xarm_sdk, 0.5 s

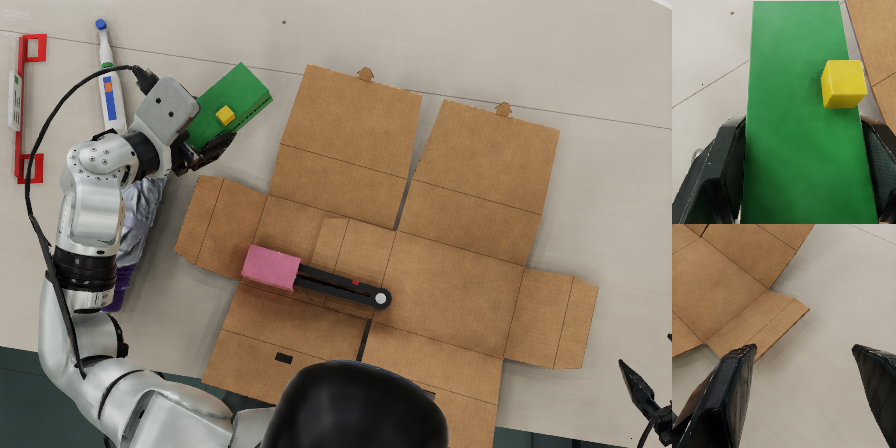R 218 -265 127, 57 58 -58, 71 -70 0, 56. L 326 263 70, 73 -39 -56, -47 -88 1, 52. Camera 77 26 922, 21 7 -98, 33 -95 0
right.set_servo_cartesian([217.8, -265.2, 126.9, 179.7, -54.2, 45.6])
right.set_gripper_position(583)
left.set_servo_cartesian([326.2, 262.8, 69.6, 179.4, -55.6, -27.8])
left.set_gripper_position(541)

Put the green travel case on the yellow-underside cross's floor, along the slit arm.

right.set_servo_cartesian([217.8, -265.2, 127.0, 179.5, -54.2, 45.7])
right.set_gripper_position(585)
left.set_servo_cartesian([246.0, 223.8, 114.1, 181.7, -56.3, -47.1])
left.set_gripper_position(117)
